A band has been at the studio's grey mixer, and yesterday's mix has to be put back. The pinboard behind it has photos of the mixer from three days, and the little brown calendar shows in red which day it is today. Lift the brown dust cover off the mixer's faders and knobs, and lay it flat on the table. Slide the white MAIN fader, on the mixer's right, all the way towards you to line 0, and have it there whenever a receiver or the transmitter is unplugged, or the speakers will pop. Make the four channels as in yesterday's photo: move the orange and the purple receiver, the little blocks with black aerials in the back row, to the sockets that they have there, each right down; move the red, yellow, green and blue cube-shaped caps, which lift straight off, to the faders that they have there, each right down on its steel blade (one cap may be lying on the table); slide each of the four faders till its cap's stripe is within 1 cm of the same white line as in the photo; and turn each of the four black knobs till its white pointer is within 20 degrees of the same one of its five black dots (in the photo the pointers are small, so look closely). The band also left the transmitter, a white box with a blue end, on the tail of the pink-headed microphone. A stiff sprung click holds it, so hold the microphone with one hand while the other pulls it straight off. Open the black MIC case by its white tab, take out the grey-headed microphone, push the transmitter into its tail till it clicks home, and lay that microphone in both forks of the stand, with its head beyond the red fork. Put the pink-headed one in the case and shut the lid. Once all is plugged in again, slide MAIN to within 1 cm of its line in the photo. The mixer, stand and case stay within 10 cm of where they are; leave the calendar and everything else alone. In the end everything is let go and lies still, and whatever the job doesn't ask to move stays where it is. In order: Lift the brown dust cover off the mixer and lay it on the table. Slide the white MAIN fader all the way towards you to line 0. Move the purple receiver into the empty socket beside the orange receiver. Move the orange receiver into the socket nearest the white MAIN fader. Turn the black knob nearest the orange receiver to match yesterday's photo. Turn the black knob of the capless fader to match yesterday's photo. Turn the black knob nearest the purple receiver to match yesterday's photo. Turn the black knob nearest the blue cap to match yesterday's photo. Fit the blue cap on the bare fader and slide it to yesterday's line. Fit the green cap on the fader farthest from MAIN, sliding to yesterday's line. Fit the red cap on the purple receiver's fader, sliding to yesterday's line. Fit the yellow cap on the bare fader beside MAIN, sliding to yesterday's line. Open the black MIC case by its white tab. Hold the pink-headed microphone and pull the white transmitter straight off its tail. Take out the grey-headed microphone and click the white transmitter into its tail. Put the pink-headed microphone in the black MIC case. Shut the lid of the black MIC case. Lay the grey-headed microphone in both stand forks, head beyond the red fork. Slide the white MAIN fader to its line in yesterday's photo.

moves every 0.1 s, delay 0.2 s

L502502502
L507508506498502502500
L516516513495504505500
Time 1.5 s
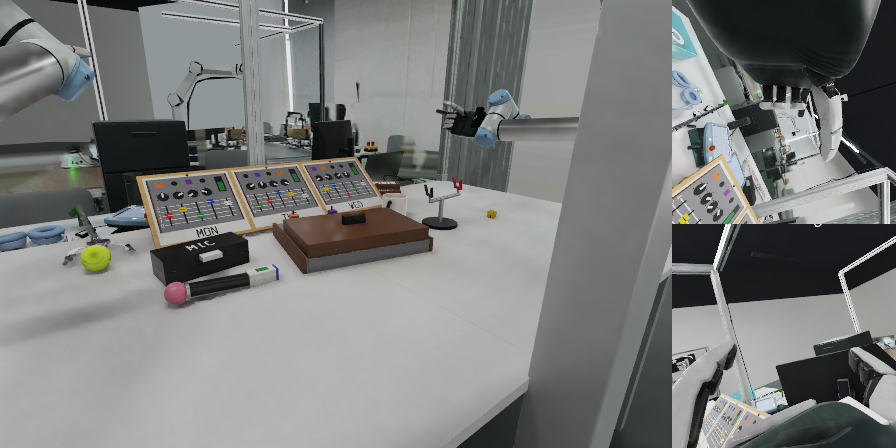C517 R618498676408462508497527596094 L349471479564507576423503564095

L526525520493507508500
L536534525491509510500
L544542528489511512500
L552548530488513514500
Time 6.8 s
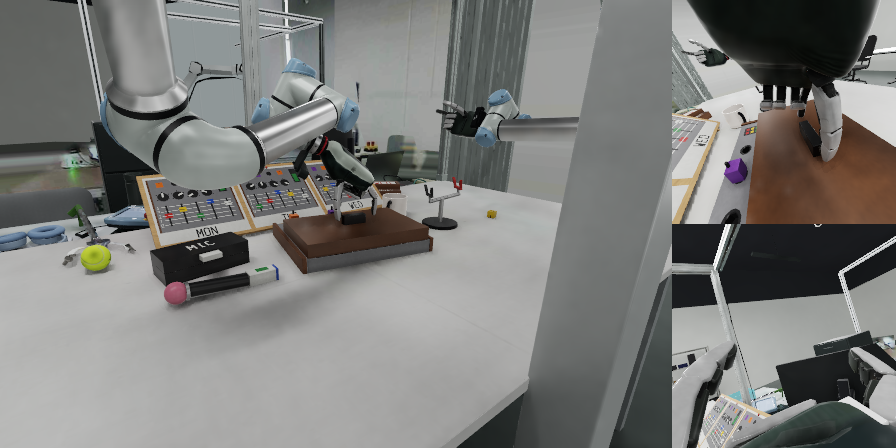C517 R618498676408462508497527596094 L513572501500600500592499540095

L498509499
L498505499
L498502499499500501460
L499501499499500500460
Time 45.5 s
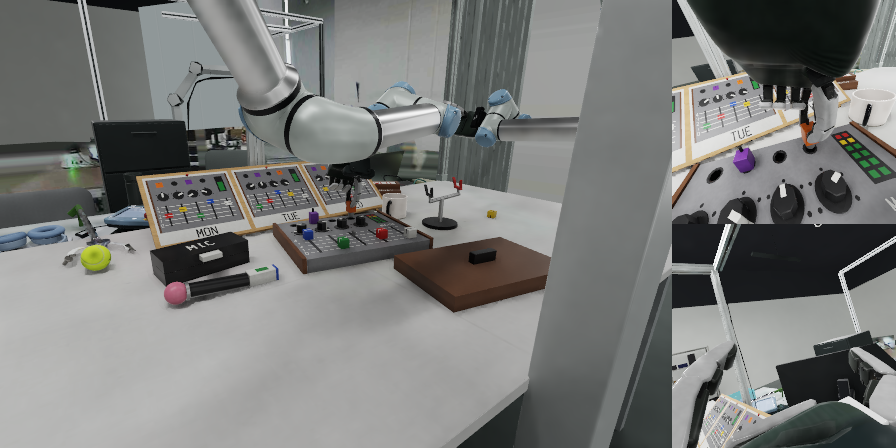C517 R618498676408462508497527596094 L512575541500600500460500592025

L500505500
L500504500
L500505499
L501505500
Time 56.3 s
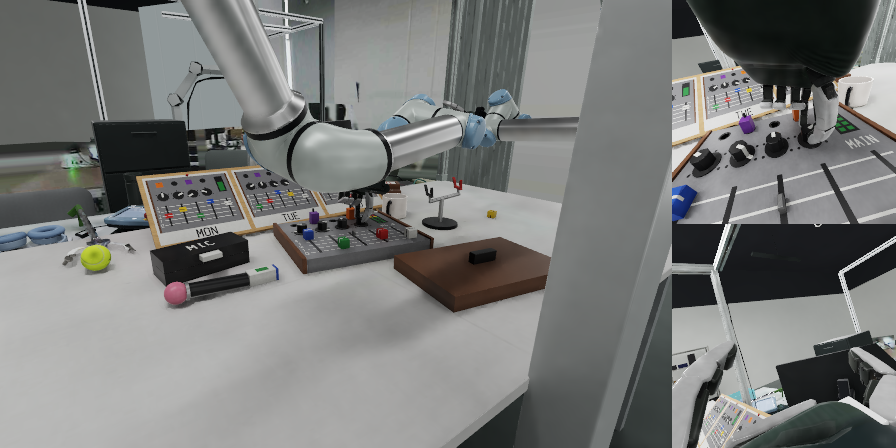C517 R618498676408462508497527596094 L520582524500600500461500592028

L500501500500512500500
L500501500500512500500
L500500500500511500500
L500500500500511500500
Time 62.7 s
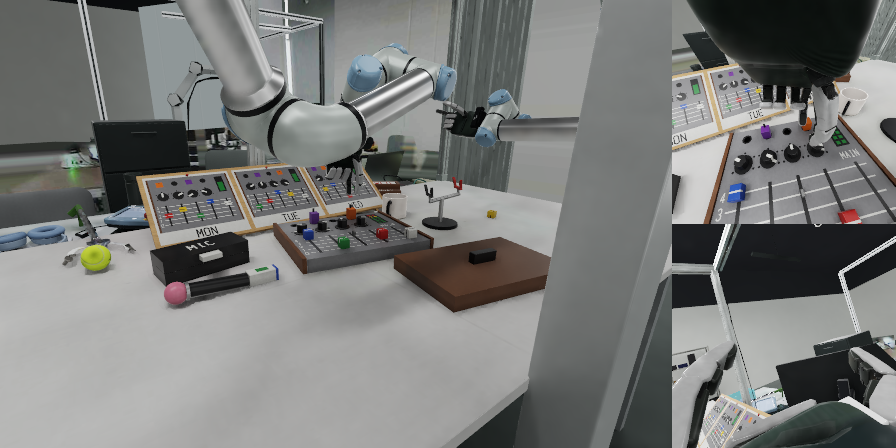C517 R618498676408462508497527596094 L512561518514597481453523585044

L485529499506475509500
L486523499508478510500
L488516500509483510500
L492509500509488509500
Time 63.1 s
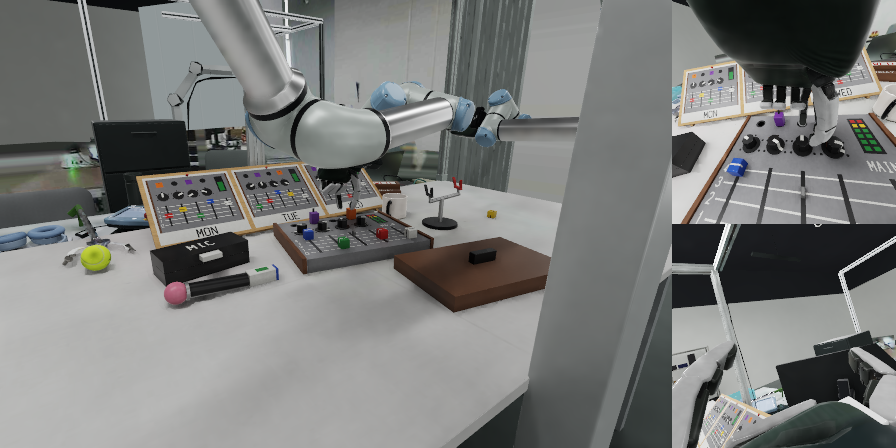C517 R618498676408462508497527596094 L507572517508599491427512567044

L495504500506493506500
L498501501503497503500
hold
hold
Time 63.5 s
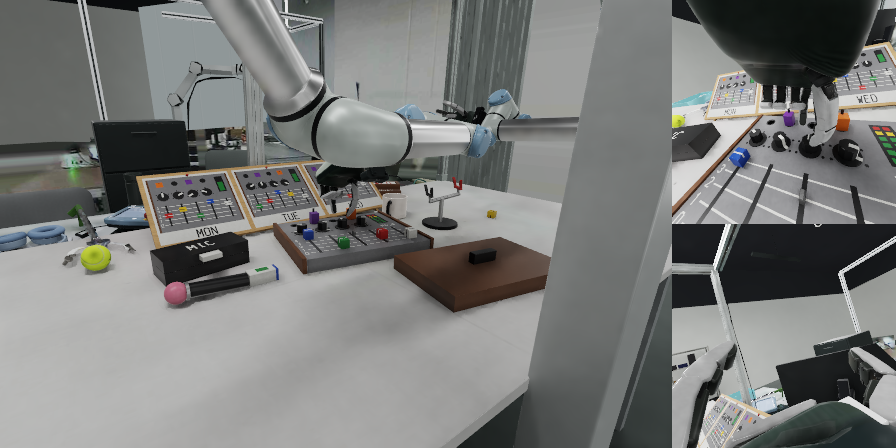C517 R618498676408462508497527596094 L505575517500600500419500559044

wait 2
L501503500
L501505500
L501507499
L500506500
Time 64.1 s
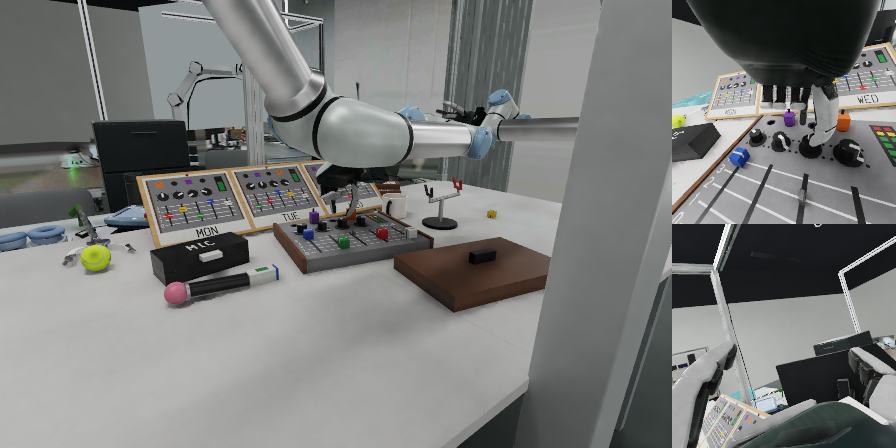C517 R618498676408462508497527596094 L505576517500600500419500559044

L500506500
L499506500
L500505500
L500505500
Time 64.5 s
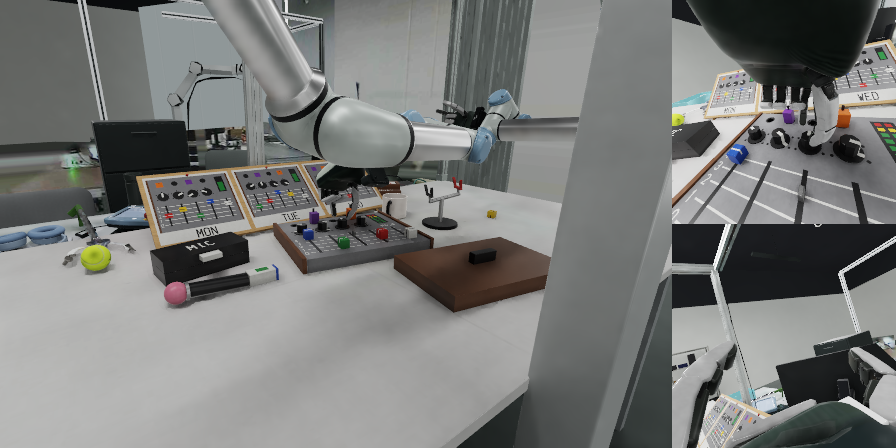C517 R618498676408462508497527596094 L505578517500600500419500559044

L500504500
L500503500
L501503500
L501503500
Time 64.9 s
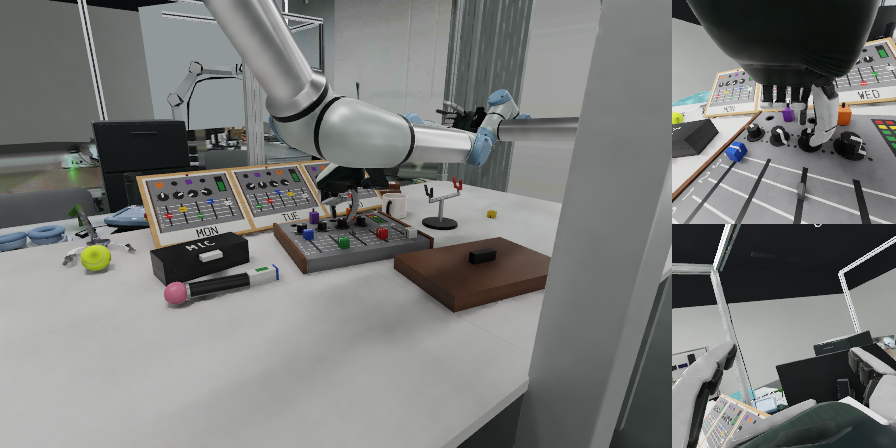C517 R618498676408462508497527596094 L505579517500600500419500559044

L500503500
L500503500
L500503500
L500503500
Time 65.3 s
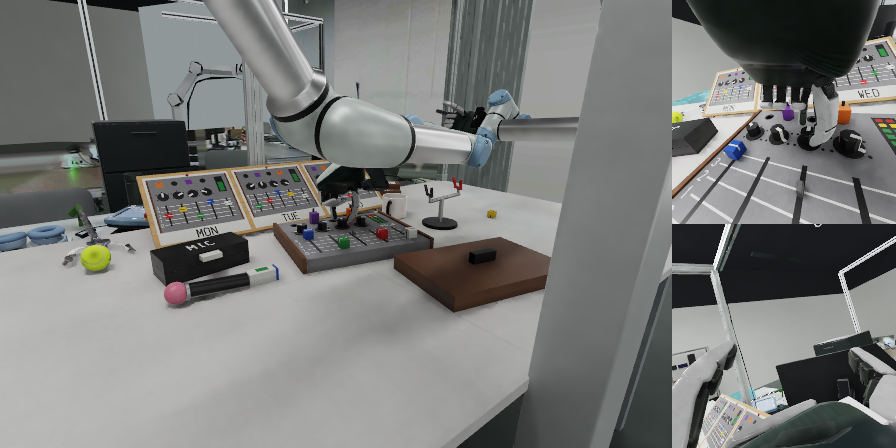C517 R618498676408462508497527596094 L505580517500600500419500559045

L500502500
L500503500
L500503500
L499503500
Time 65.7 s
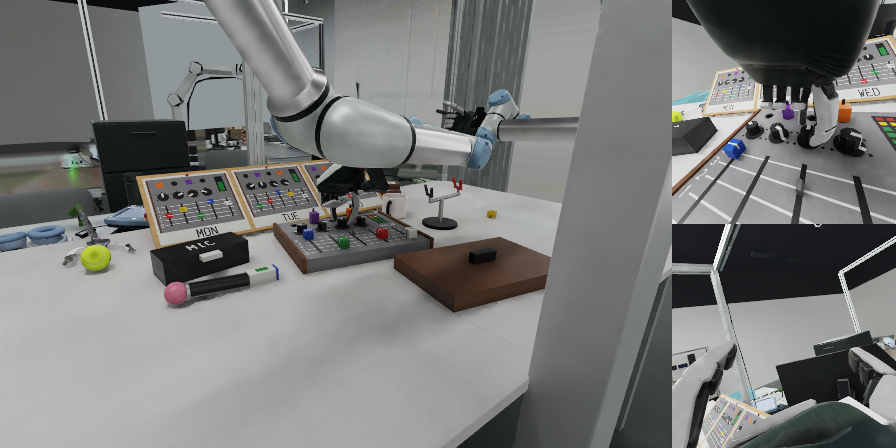C517 R618498676408462508497527596094 L505581517500600500419500559045

hold
hold
L500501500500501500495
L500501500500501500495
L499501500500501500495
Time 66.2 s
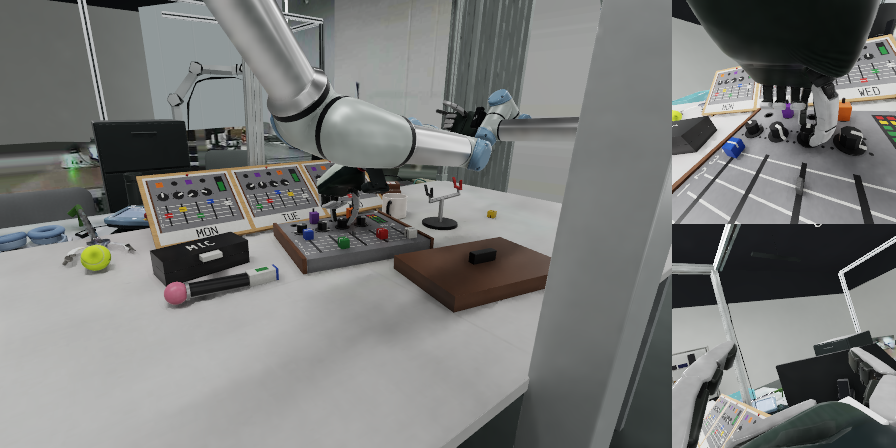C517 R618498676408462508497527596094 L506582517500600500420500560045

L498501499499500500495
L499501499499500500495
L499500500500500500495
L499498502501500500495
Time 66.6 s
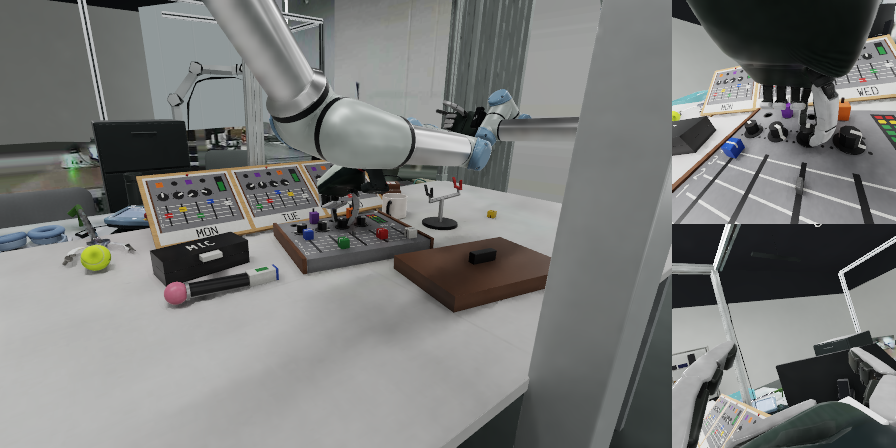C517 R618498676408462508497527596094 L505582517500600499420500560039

L500498501500500500495
L499501499499500500495
L500500499500500500495
L500499501501500500495
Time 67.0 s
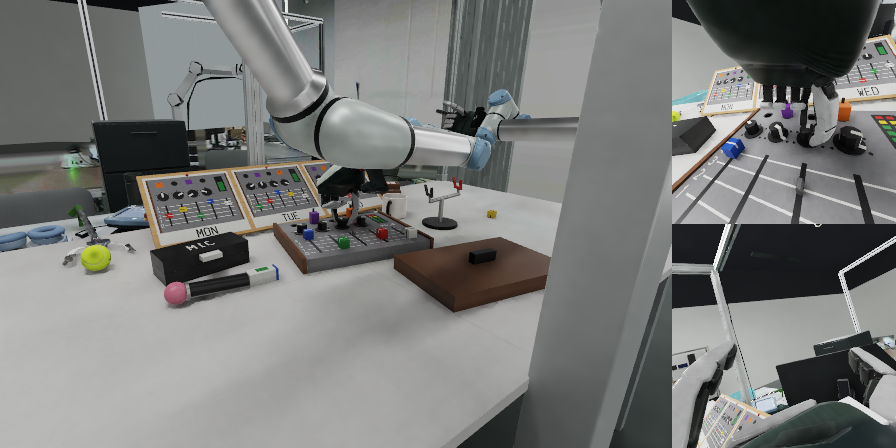C517 R618498676408462508497527596094 L505582517500600500420500560031

L500500500500500500495
L501502499499500500495
L501501499499500500495
L501501499500500500495
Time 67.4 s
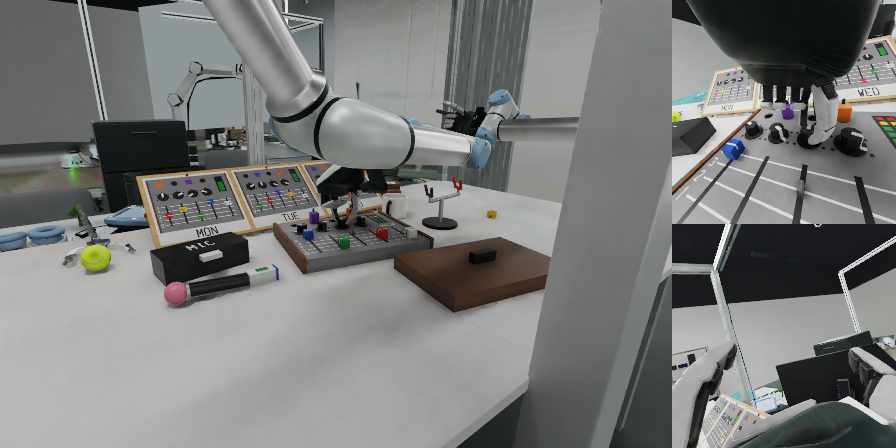C517 R618498676408462508497527596094 L505581517500600500420500560027

L501501499500500500495
L501501499500504500508
L501501499500509500500
L501501499500512499500
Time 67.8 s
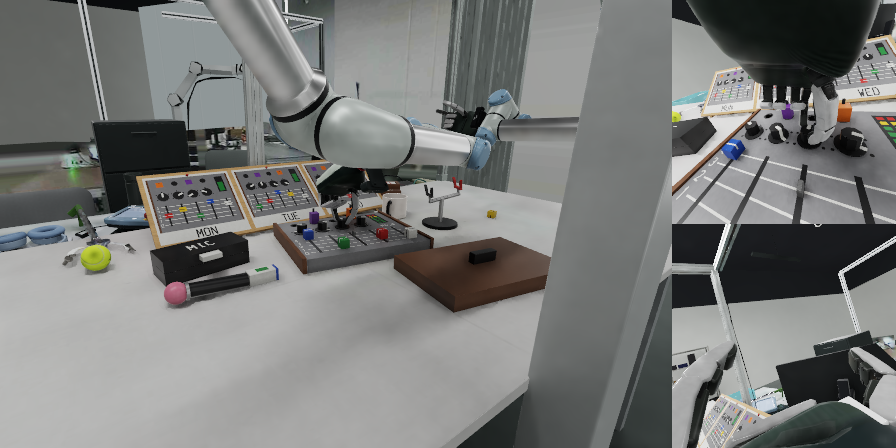C517 R618498676408462508497527596094 L505581517499600500422499562027

L501501499500512499500
L501501499499512500500
L501501499500512500500
L500501499500512500500
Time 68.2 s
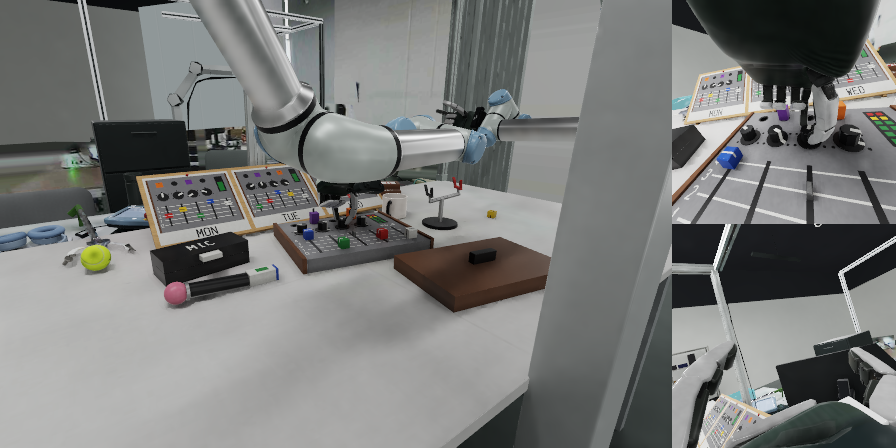C517 R618498676408462508497527596094 L505581517500600500432500573027

L500501499500512499500
L500501499500512500500
L500501499500512500500
L500501499500512500500
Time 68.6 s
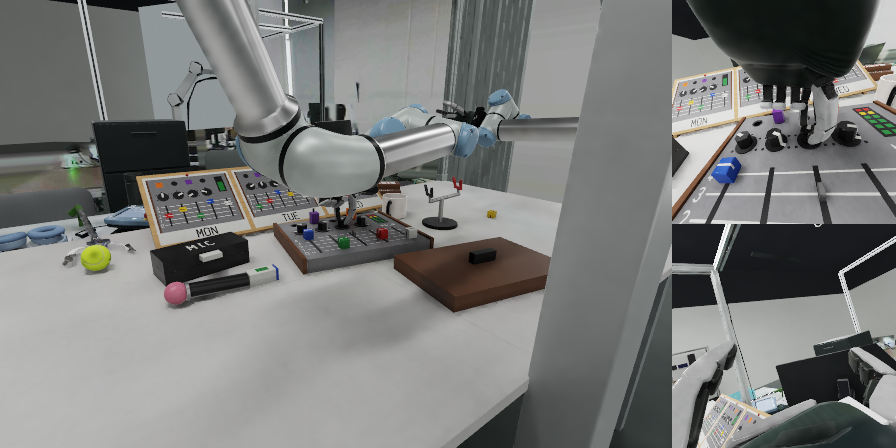C517 R618498676408462508497527596094 L505581518500600500444500583028

L500501499499512500500
L500501499499512500500
L500501499500512500500
L500501499500512500500
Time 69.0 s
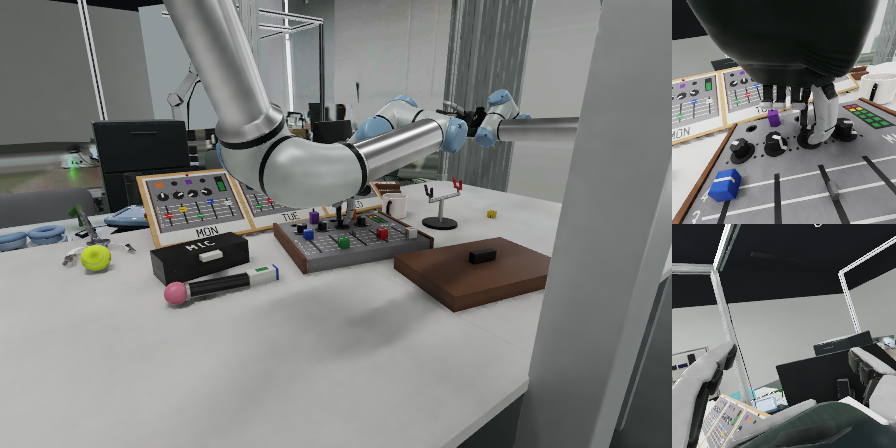C517 R618498676408462508497527596094 L505581518500600500458500591028

L500501499500512500500
L500501499500512500500
L500501499500512500500
L500501499500512500500
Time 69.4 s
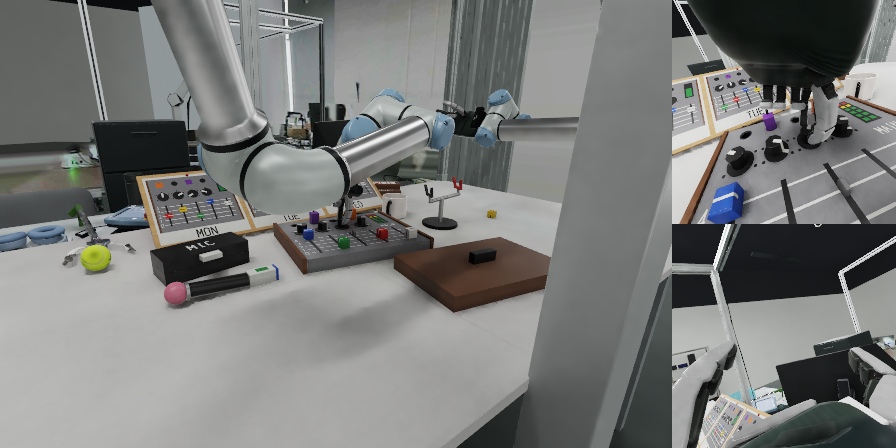C517 R618498676408462508497527596094 L505581518500600500472500596028

L500501499499512500500
L500501499500512500500
L500501499500512500500
L500501499500512500500
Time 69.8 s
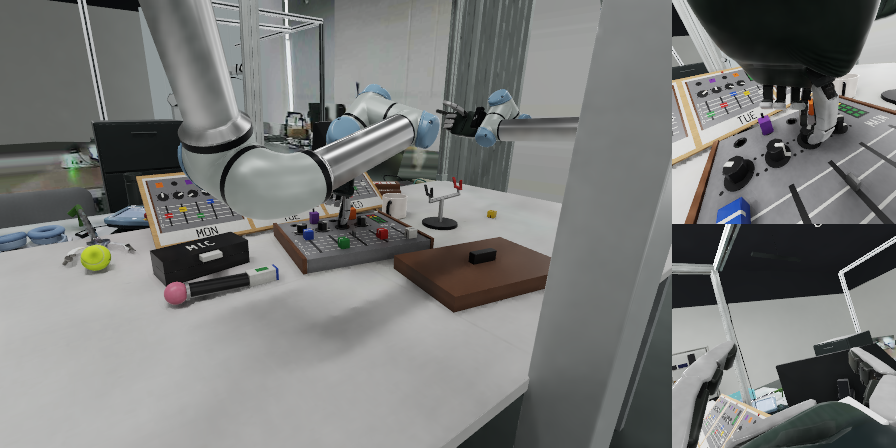C517 R618498676408462508497527596094 L505581518500600500485500599028

L500501499499512500500
L500501499500512500500
L500501499500512499500
L500501499500508499500
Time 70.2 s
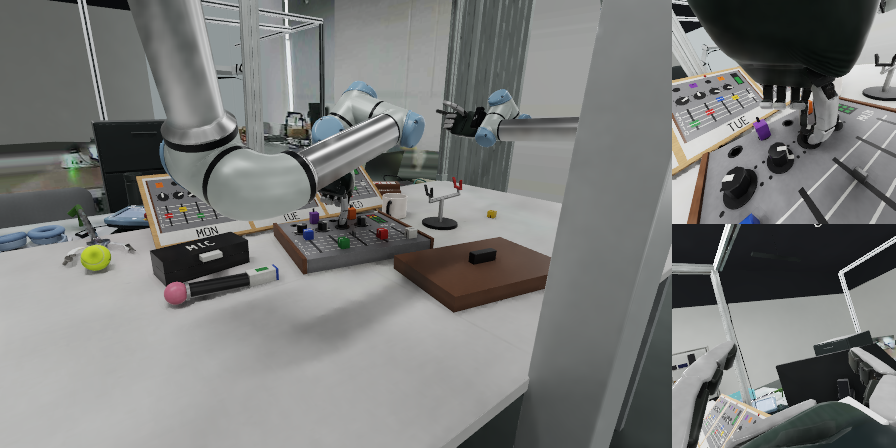C517 R618498676408462508497527596094 L505581518499600500501500600028

L500501499500503500500
hold
hold
hold
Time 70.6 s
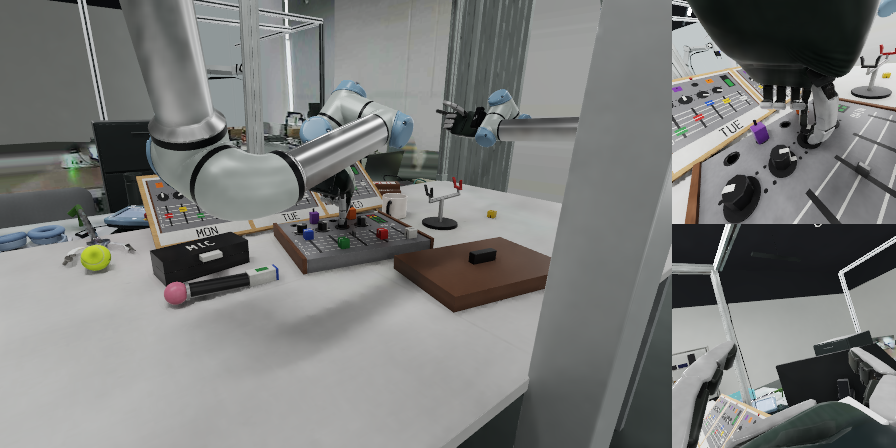C517 R618498676408462508497527596094 L505582518500600500507500600028

hold
L500501499499505500500
L499501499499509500500
L500501499499512500500
L499501499500512500500
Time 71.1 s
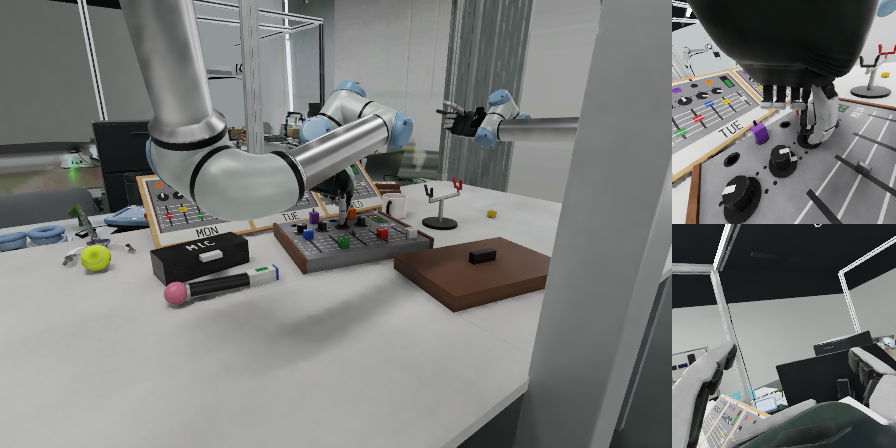C517 R618498676408462508497527596094 L505582518500600500514500599028

L499501499500512500500
L499501499500512500500
L499501499500512500500
L499501499500512500500
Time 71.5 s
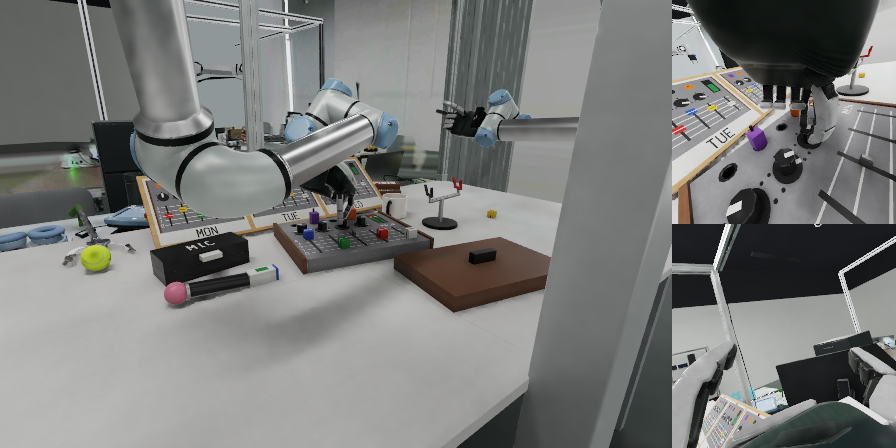C517 R618498676408462508497527596094 L505582518500600500528500596028

L499501499499512500500
L499501499499512500500
L499501499499512500500
L499500499500512500500
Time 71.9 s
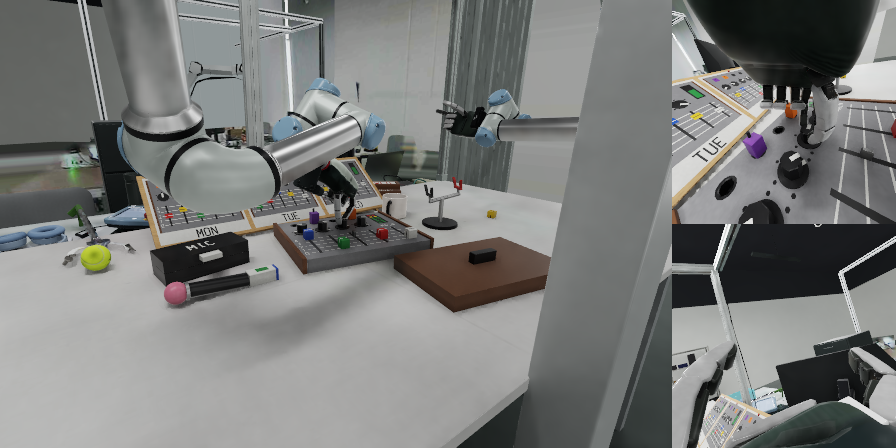C517 R618498676408462508497527596094 L505582518500600500544500590028

L499500499500512500500
L499500499500512500500
L499501499499512500500
L499501499499512500500
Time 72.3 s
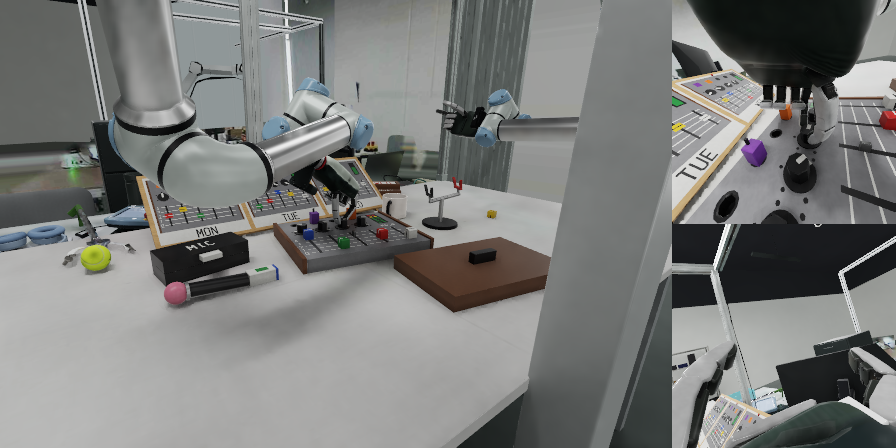C517 R618498676408462508497527596094 L505582518500600501558499582028

L499500499499512500500
L499500499500512500500
L499500499500512500500
L499500499499512500500
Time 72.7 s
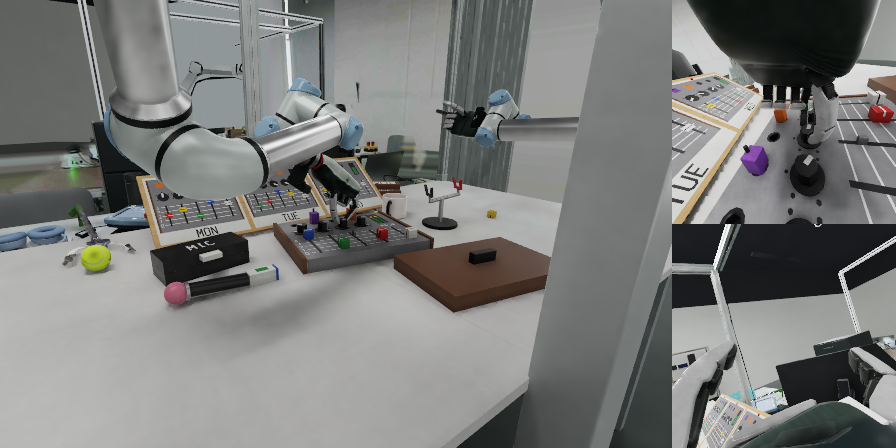C517 R618498676408462508497527596094 L505582518500600500568499573028

L499500499499512501500
L499500500499512501500
L499500500500512500500
L499500500500511500500
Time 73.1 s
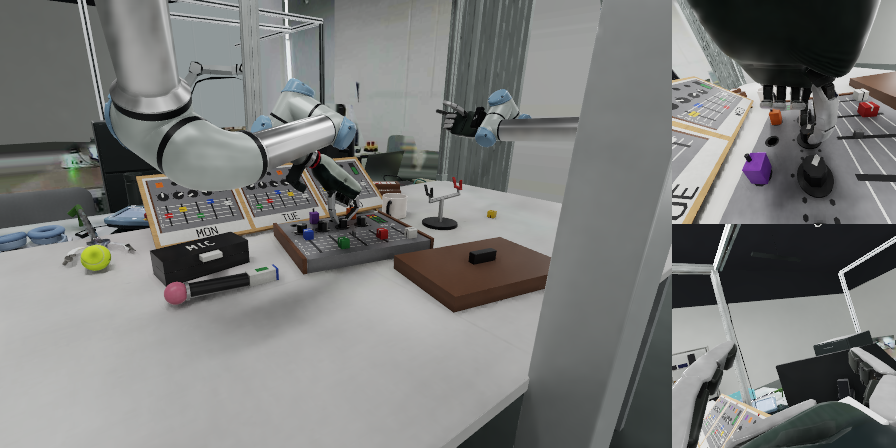C517 R618498676408462508497527596094 L505582518500600500579500562028

L499500500500511500500
L499500500499512500500
L499500500499512500500
L499500500500512500500
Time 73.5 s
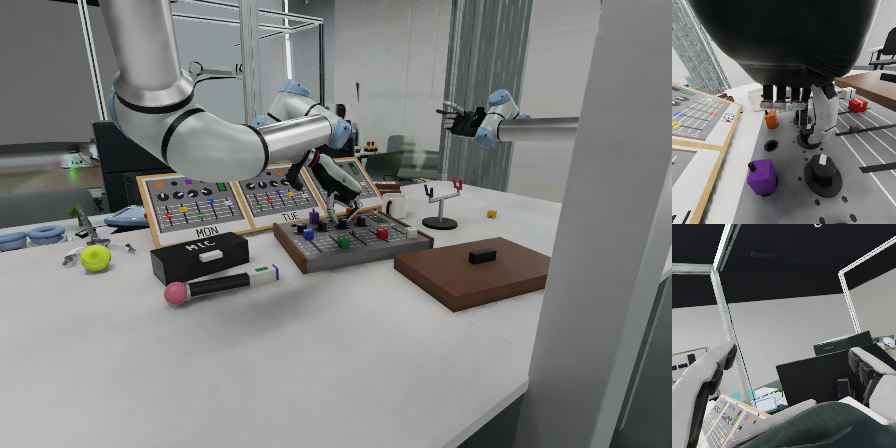C517 R618498676408462508497527596094 L505582518500600500587500549028

L499500500500507500500
L499500500500503500500
L499500500500500500522
L499500500500500500522
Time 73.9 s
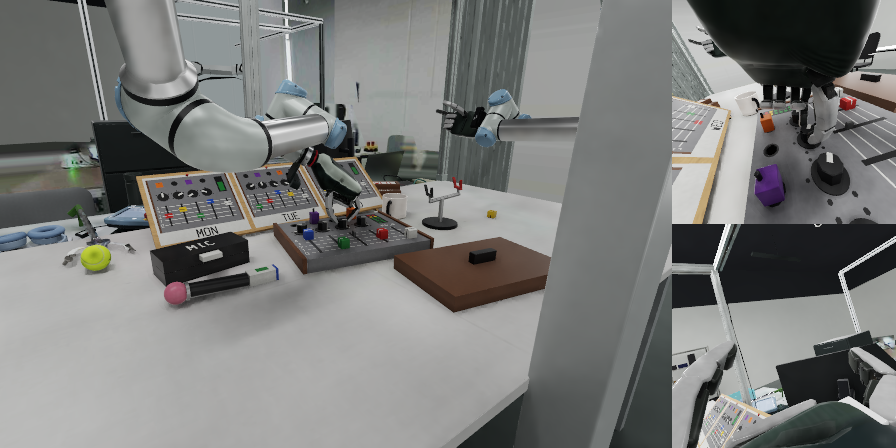C517 R618498676408462508497527596094 L505582518500600500592500540029

L499500500500500500510
L499500500500500500505
hold
hold
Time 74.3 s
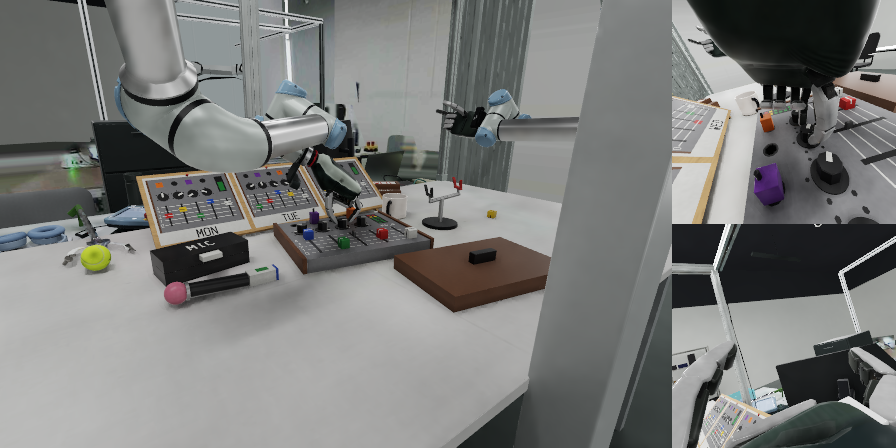C517 R618498676408462508497527596094 L505582517500600500592500539037

L500495501500500500506
L500490501500500500506
L500486501500500500507
L500484502500500500506
L501484501500500500507
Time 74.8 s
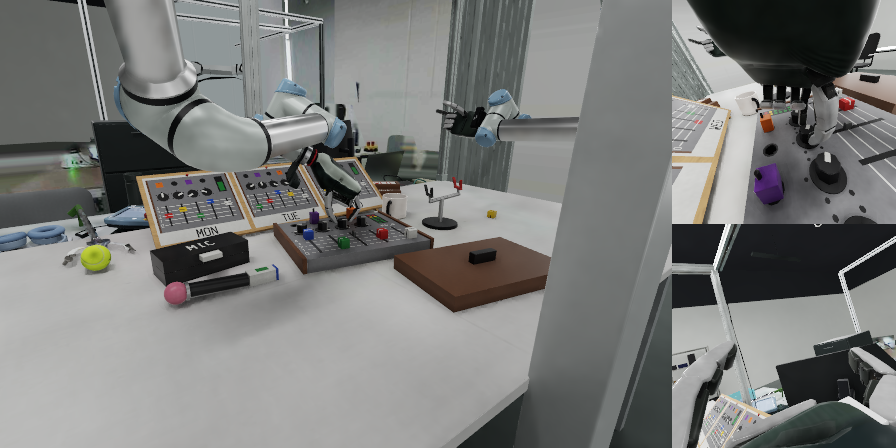C517 R618498676408462508497527596094 L505579517500600499592500540041

L501483501501500500506
L501488501501500500505
L500494502
hold
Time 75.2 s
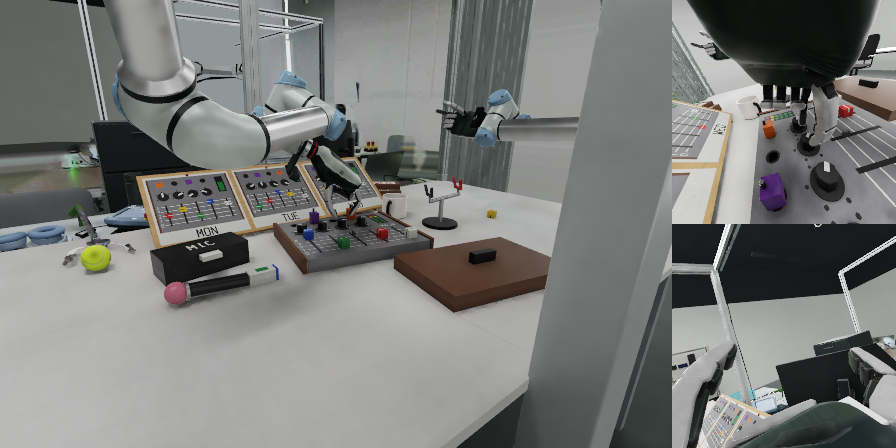C517 R618498676408462508497527596094 L505574517500600500592500540044

hold
L500499501
L500499501
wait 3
L491498498500495500500
L469494489500485500500
L448490478499476500500
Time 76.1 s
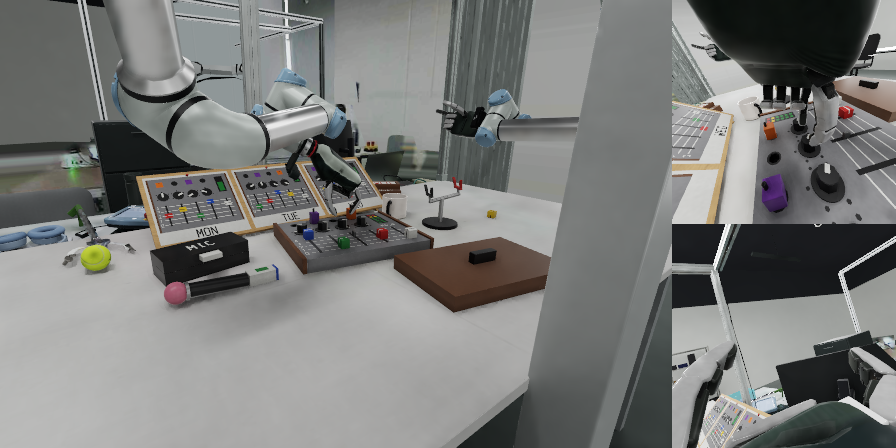C517 R618498676408462508497527596094 L505574518500600500591500541044

L450491477499478500500
L473495486500488500500
L492500495500497500500
L499502498
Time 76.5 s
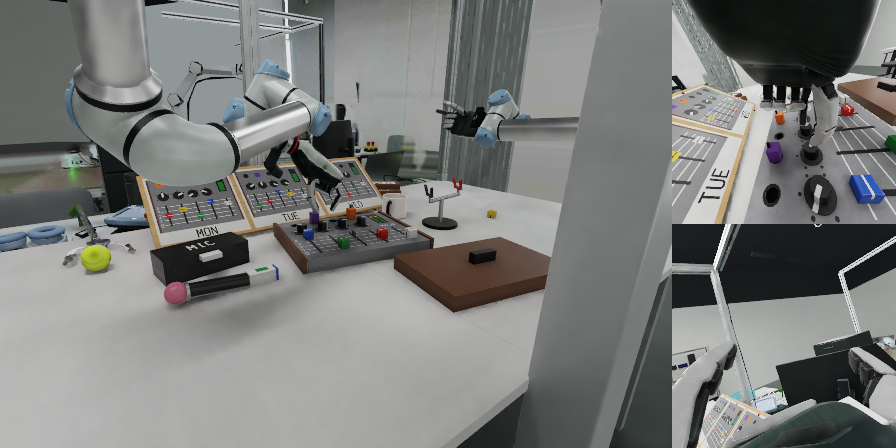C517 R618498676408462508497527596094 L489570511500600500578500562044

L500502498
hold
hold
L500507500
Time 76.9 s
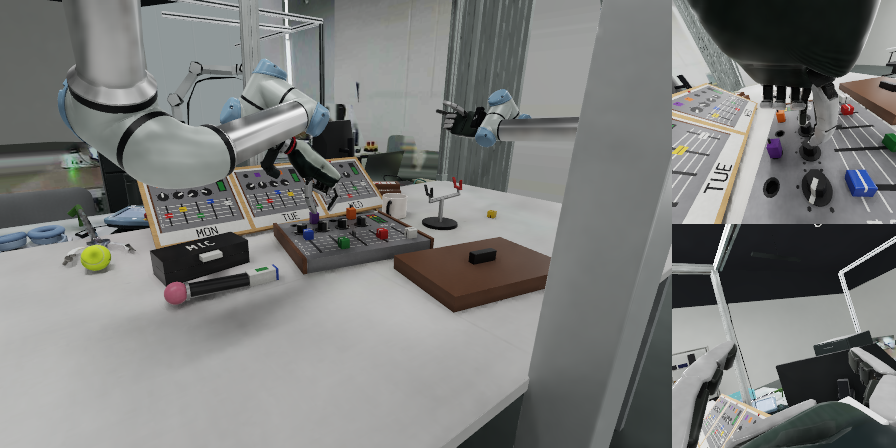C517 R618498676408462508497527596094 L489572511500600500579500562044

L501513500
L501512500
L502513498
L501515499
L501514499
L501513499
